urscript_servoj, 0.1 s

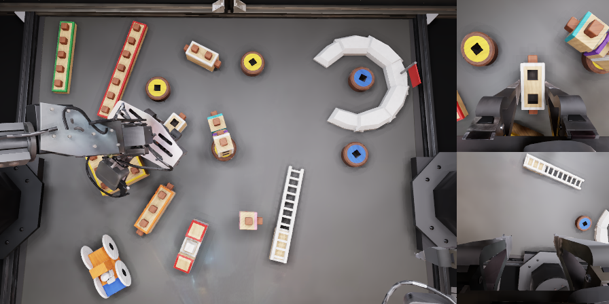R joints 32 -26 22 -10 86 27, -94 -255 260, 5 20 -98, 99 9 7, 50. L joints 16 9 35 18 35 131, 143 120 34, 21 -16 -97, -63 -78 -1, 31. Camera 3 0 712, 14 0 -99, 0 -100 0
servoj([0.5589, -0.4492, 0.3913, -0.1741, 1.5054, 0.4656]) # right
rq_move(30) # right
servoj([0.2783, 0.1524, 0.6146, 0.3102, 0.6181, 2.2845]) # left
rq_move(115) # left

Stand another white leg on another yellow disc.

rq_move(27) # right
servoj([0.2783, 0.1478, 0.6122, 0.3077, 0.6213, 2.2871]) # left
rq_move(255) # left
